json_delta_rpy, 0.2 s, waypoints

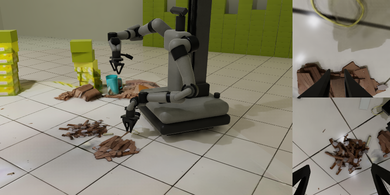R 357 -166 366, 2 2 -100, -2 100 2, 89. L 360 95 50, 14 13 -98, -70 71 0, 20. Camera 848 1689 876, -33 -88 -34, -94 35 0

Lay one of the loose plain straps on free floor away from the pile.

{"left": {"position": {"x": 0.7, "y": 1.0, "z": 19.2}, "rotation": {"roll": 0.6, "pitch": -0.4, "yaw": 0.2}, "grip": 0.16}}
